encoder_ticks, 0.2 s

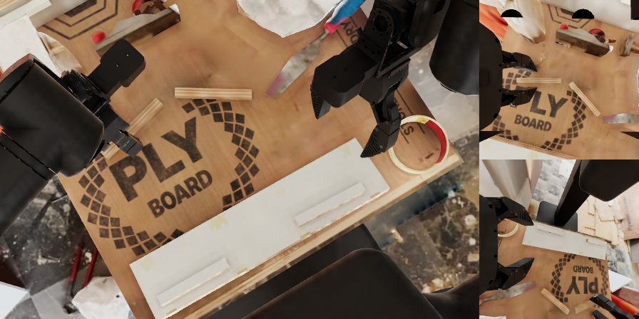R joints -21 -77 29 -139 -17 46 85, 254 -218 112, -31 32 -90, 94 21 -25, 88. L joints -84 29 -91 -96 49 78 -32, 455 78 27, 3 -8 -100, -97 -26 0, 44. Camera 169 19 1006, 15 -9 -99, -51 -86 0
1808,1167,2376,461,1855,2573,3013,88,1088,2383,1008,955,2610,2932,1688,44

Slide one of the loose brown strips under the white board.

1874,1058,2374,470,1704,2412,2875,78,1095,2379,999,965,2612,2924,1695,31
